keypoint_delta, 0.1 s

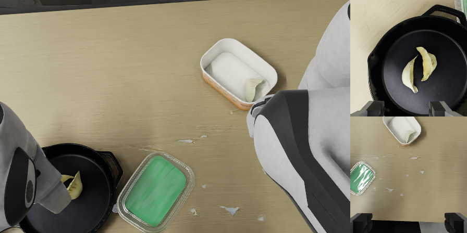R 202 647 266, 1 100 -2, 99 -1 13, 78. L -269 862 258, 0 100 0, 75 0 -67, 46. Camera 962, 0 91 41, 100 0 0

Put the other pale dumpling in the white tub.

L503510504497501506503501495
